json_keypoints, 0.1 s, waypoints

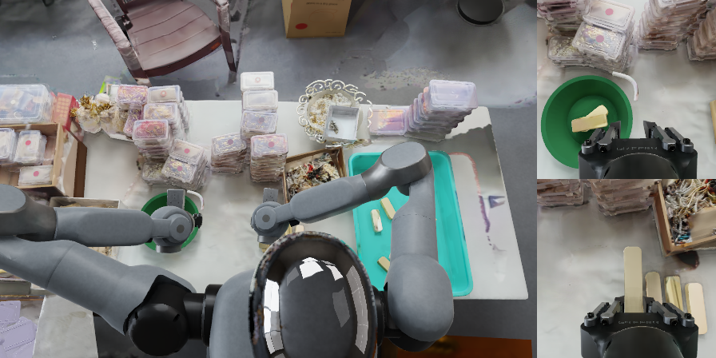R 293 44 89, 21 3 -98, -10 -99 -5, 26. L 291 268 171, 34 0 -94, 0 -100 0, 35. Camera -19 49 1329, 35 -1 -94, 0 -100 1
{"right": {"points": [267.9, 41.0, 206.5, 295.8, 67.5, 90.5, 291.2, 21.4, 88.1]}, "left": {"points": [251.1, 267.9, 284.0, 291.4, 240.9, 170.8, 291.5, 295.6, 171.1]}}

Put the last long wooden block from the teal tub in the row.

{"right": {"points": [266.5, 62.3, 190.0, 292.7, 77.2, 73.4, 291.4, 57.2, 72.3]}, "left": {"points": [252.2, 266.3, 284.0, 291.5, 240.7, 170.3, 291.5, 294.3, 170.9]}}
